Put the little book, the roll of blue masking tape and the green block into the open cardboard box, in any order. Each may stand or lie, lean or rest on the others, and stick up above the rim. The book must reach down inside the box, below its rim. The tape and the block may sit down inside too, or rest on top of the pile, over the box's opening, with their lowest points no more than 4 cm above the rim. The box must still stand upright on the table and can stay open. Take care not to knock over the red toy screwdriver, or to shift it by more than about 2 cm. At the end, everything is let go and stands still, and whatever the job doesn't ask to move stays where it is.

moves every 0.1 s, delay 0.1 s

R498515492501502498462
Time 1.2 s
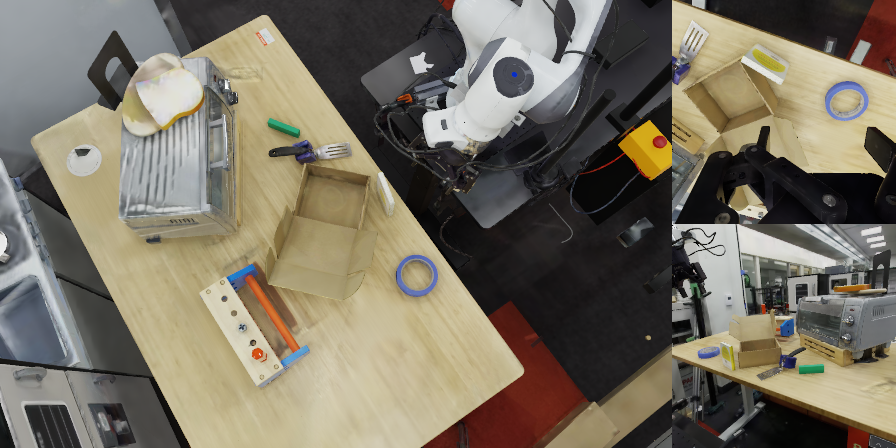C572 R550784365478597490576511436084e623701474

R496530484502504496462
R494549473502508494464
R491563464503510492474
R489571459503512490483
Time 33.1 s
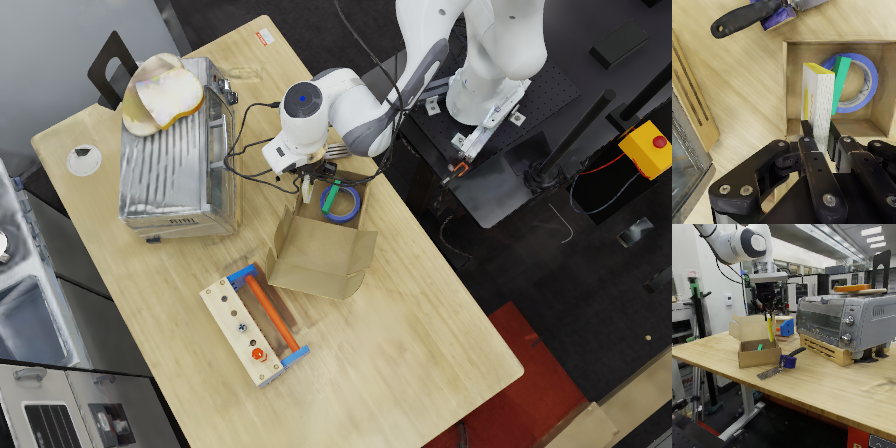C572 R484812376499600499598501478014e575697439

R503499501
R503498501
R502499501
R502499501
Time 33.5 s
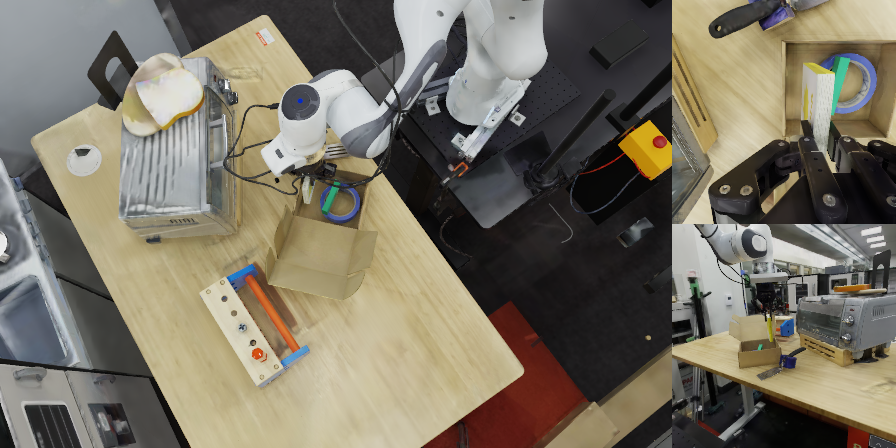C572 R484813376500600500598500478014e574697439

R501499501
R501499502
R501499502
R501499501
R501499501
R501499501
R500514500500498500490
R498529500
R496544500
R493555498
R492553498
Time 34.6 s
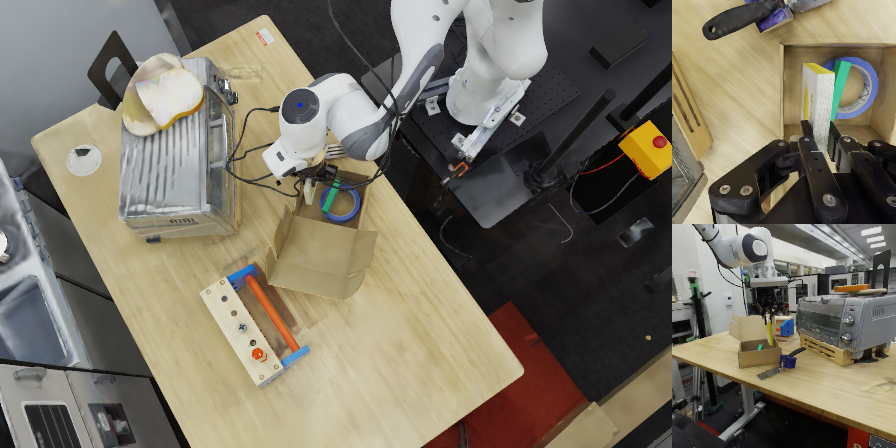C572 R485818376501600500598499479014e572698438

R493546497
R493534497
R494525497
R494518497
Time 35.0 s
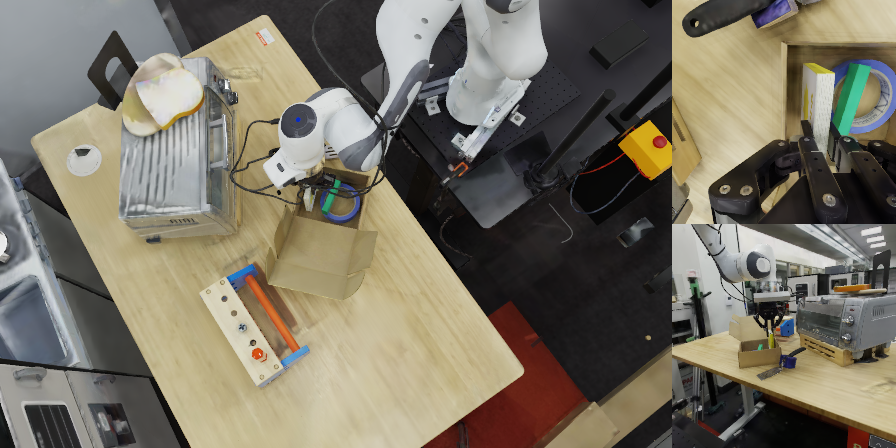C572 R484830377502600501598498480014e565701435

R495514497
R495511497
R496509497
R496507497500499502530
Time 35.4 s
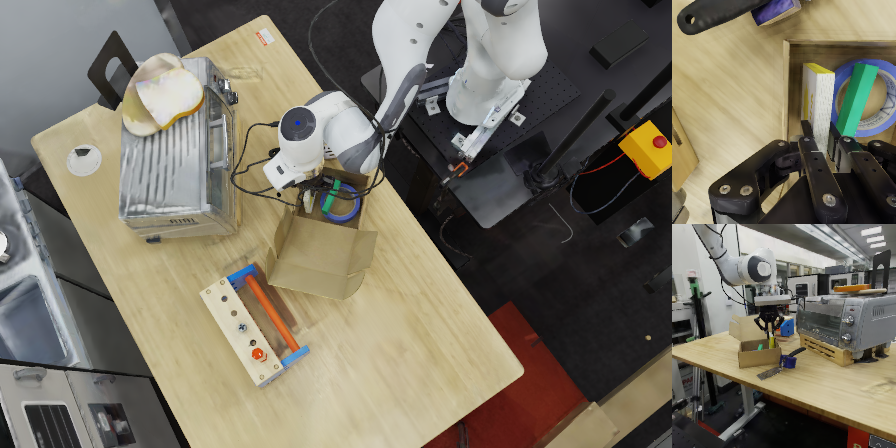C572 R484833376502600501598498480014e564702434

R496507498500499502530
R496507498499500502530
R496507498499500502522
R497507498499500501513
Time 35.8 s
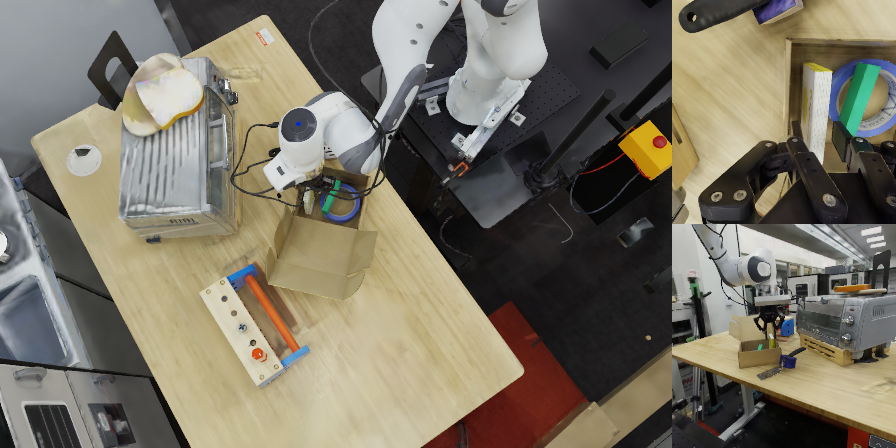C572 R483833376501600501598499481035e563702434

R499506499
R500504499
hold
hold
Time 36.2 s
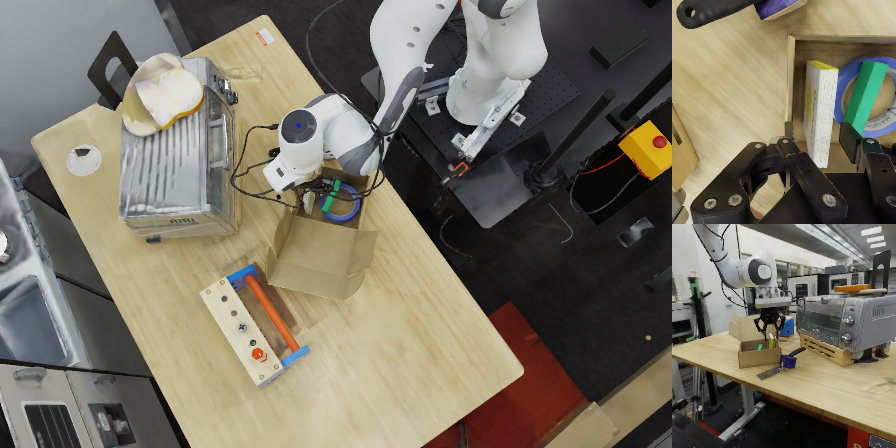C572 R483835376500600500598500481044e562702433

hold
hold
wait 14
R501483501500500500540
R501466501500500500540
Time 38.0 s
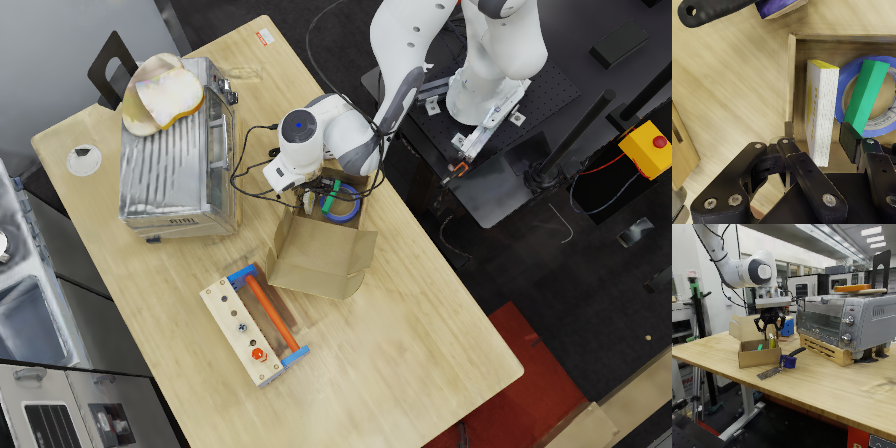C572 R482834376500600500598500481045e563702434

R502445501501500500538
R503430501501500499529
R503429500500500499520
R504435499500500498511
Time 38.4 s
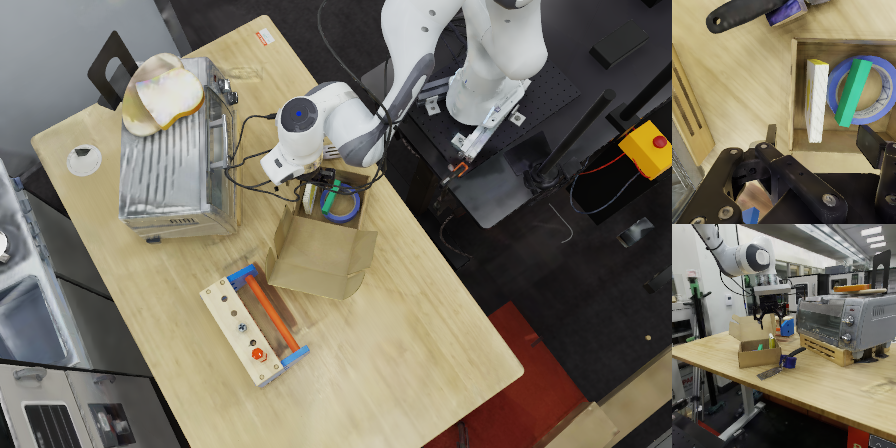C572 R482820376498600501598502481077e569699437

R505459498
R505480497499500496500
R504496495499500496500
R503503495499500496500
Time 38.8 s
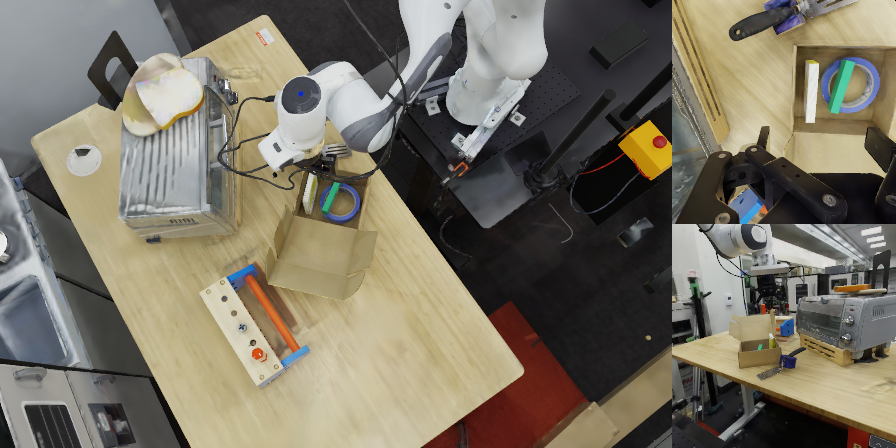C572 R482806377496600501598504481084e576696440

R503503494499500496500
R503503494499500496500
R501503495499500497500
R499502495
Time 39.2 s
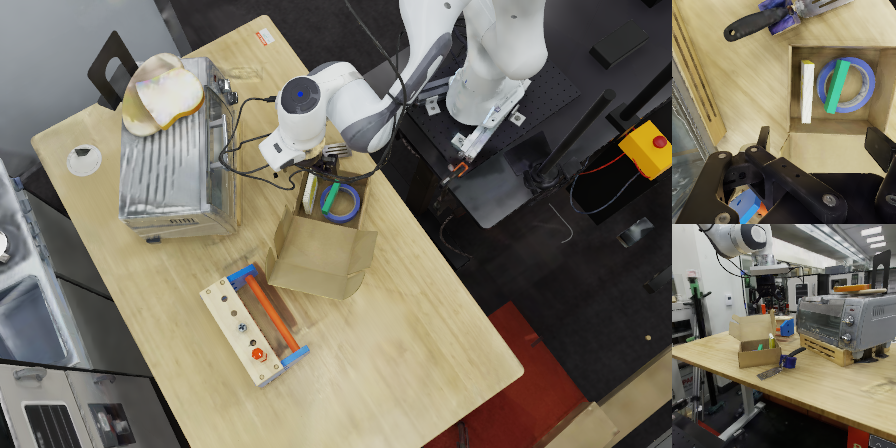C572 R483806377498600501598502480084e576696440

R497501497
R497501498
R498500500
hold
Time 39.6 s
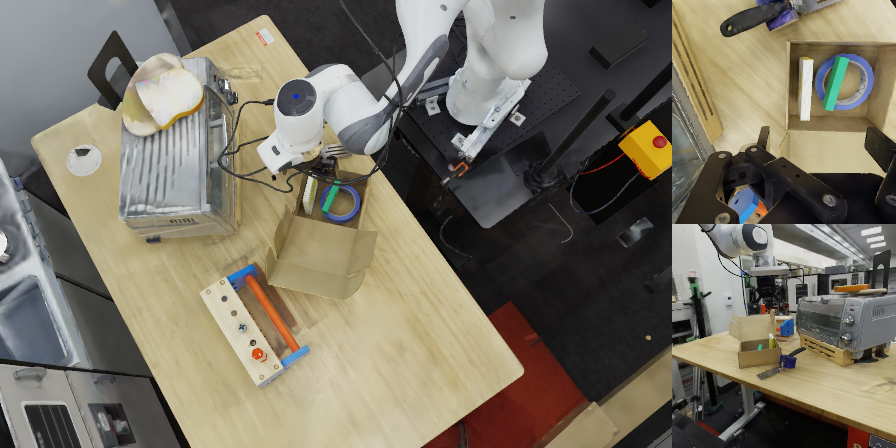C572 R483807375500600501598500480084e575697439

hold
hold
hold
hold
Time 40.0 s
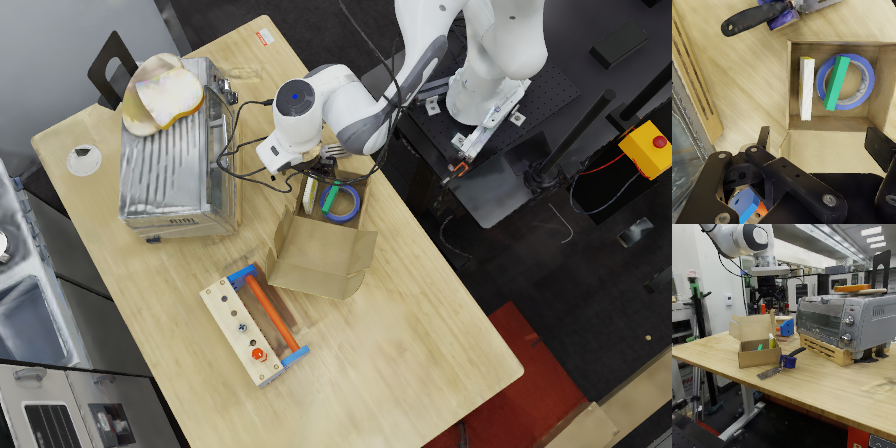C572 R482807375500600501598500480084e575697439

hold
hold
hold
hold
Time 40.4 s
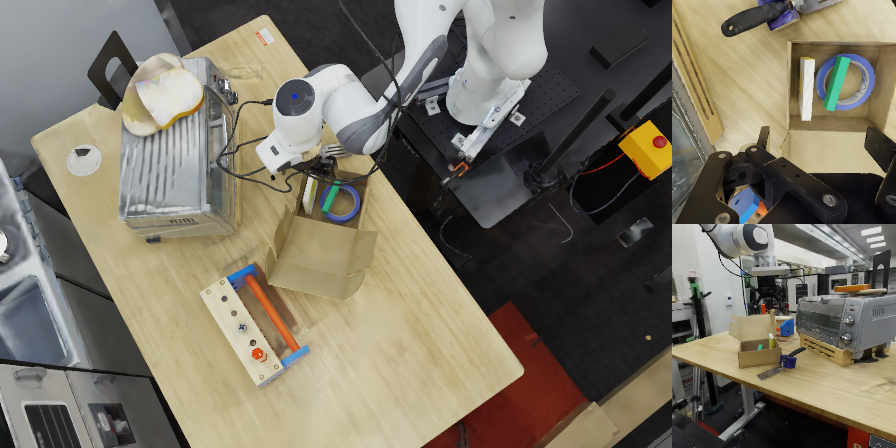C572 R482807376500600501598500480084e575697439

hold
hold
hold
hold
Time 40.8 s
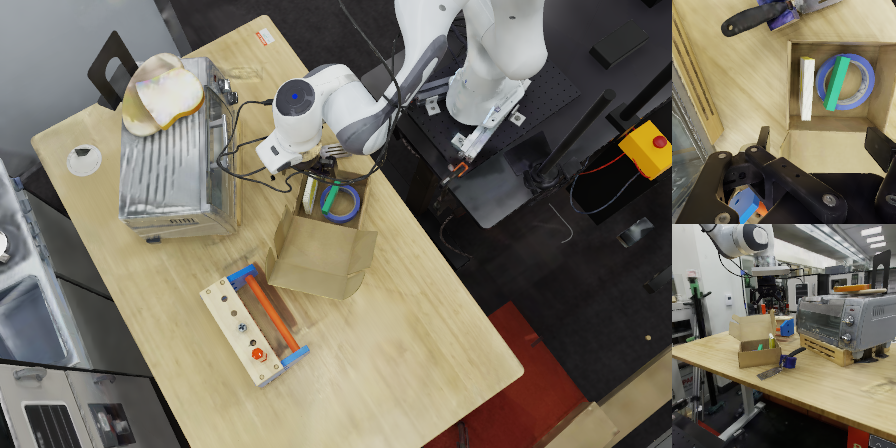C572 R482807376500600501598500480084e575697439

done
